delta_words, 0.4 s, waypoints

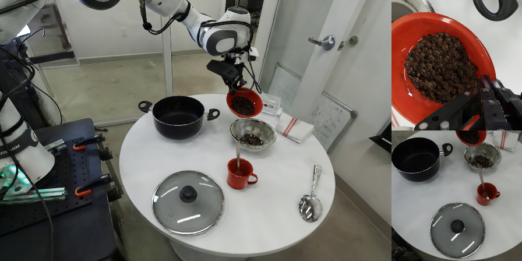R 178 459 828, 10 98 16, -69 -5 72, 4. Camera 649, 2 64 77, 100 -3 0

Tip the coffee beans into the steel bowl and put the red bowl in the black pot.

R right 11 down 14 away 14 tipaway 1 ccw 2 close 3
